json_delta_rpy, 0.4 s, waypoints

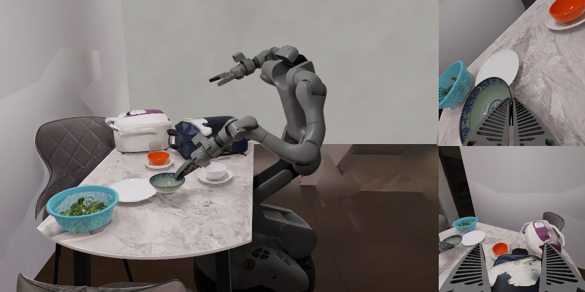R 264 -319 403, 94 3 -35, 2 -100 -2, 119. L 599 131 86, 71 -26 -66, -68 -51 -53, 4. Camera 964 1688 810, -32 -88 -34, -94 34 0

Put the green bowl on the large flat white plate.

{"left": {"position": {"x": 85.2, "y": -45.3, "z": 4.1}, "rotation": {"roll": 0.2, "pitch": -0.4, "yaw": -22.7}, "grip": 0.00}}
